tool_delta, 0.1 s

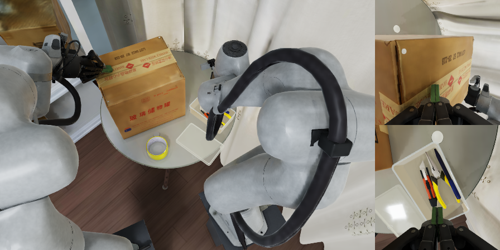R 119 927 557, -3 100 8, 91 0 41, 4. L -275 771 603, 70 60 39, 52 -80 29, 0. Camera 1055, 0 89 45, 100 0 0

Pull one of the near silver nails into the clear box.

R505502498500501499496 L499486506503500500501
